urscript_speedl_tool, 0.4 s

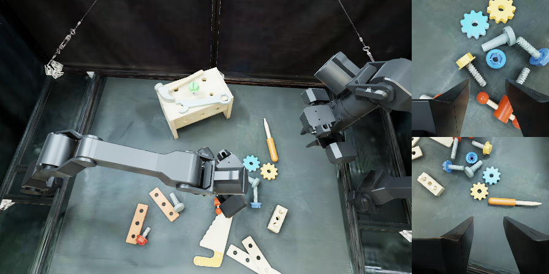R 256 601 278, -33 94 -7, -20 1 98, 33. L 56 723 202, 40 88 25, 53 0 -85, 41. Camera 793, 0 90 43, 100 0 0

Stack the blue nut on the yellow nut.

speedl(in_tool([0.000, 0.000, 0.000, 0.00, 0.00, 0.00]), a=5) # right
rq_move(155) # right
speedl(in_tool([0.034, 0.041, 0.030, 0.00, 0.05, 0.01]), a=5) # left
rq_move(135) # left
